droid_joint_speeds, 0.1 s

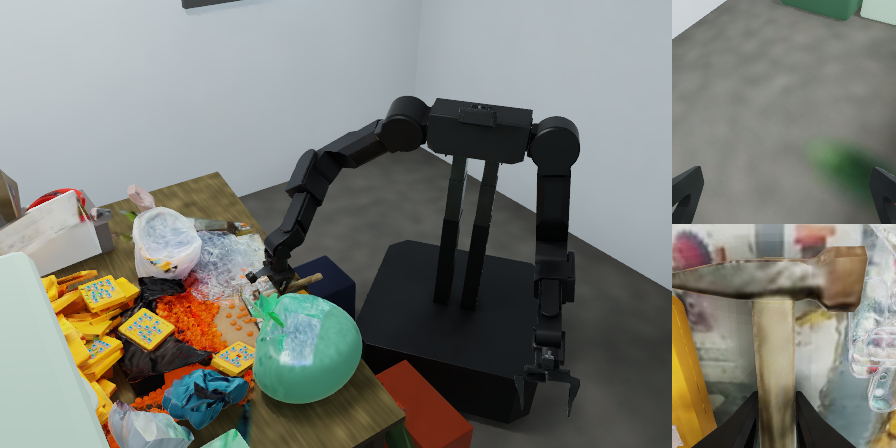R joints 12 51 6 -86 -67 -39 66, 350 -510 16, -1 0 -100, -65 -76 0, 21. L joints 6 -10 0 85 1 -1 -35, 609 279 78, 83 9 -55, 1 -99 -15, 99. Torso joints 200. Base. Camera 1624 100 1222, -78 -26 -56, -32 95 0

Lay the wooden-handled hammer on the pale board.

[0.00, 0.01, -0.03, -0.05, -0.03, -0.20, 0.15, 1.00, 0.00, 0.00, 0.00, 0.00, 0.00, 0.00, 0.00, 0.01, 0.000, 0.000, 0.000, 0.00]
